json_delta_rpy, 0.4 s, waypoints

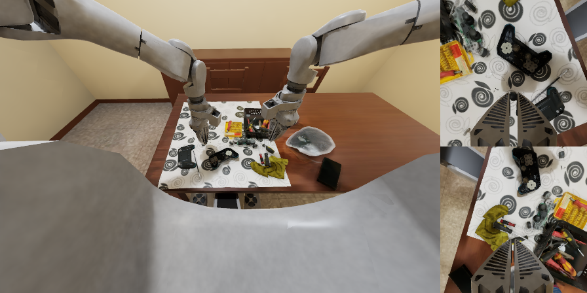R 167 -211 125, 0 0 -100, 94 34 0, 4. L 208 112 65, 1 -2 -100, -91 42 -2, 16. Base. Head 0 51. Camera -238 25 560, 64 1 -77, 0 -100 -1

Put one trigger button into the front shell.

{"right": {"position": {"x": -0.1, "y": 0.0, "z": -0.1}, "rotation": {"roll": 0.0, "pitch": 0.0, "yaw": -0.1}}, "left": {"position": {"x": -26.6, "y": -55.8, "z": -3.7}, "rotation": {"roll": -0.4, "pitch": 0.2, "yaw": 32.8}, "grip": 0.08}, "head": {"pan": 0.0, "tilt": -0.1}}
